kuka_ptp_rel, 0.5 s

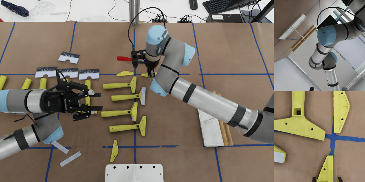R joints 40 -36 62 -78 116 -36, 592 -85 29, 0 0 -100, 100 10 0, 38. L joints -32 -111 -86 -214 -112 -158, 339 122 298, -1 -100 0, 71 0 71, 48. Camera 188 6 779, 36 -2 -93, -2 -100 2

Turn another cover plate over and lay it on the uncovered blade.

R: PTP_REL {A1 -0.13, A2 0.07, A3 -0.76, A4 0.73, A5 -0.08, A6 0.11}
R: GRIP(37.6)
L: GRIP(48.2)
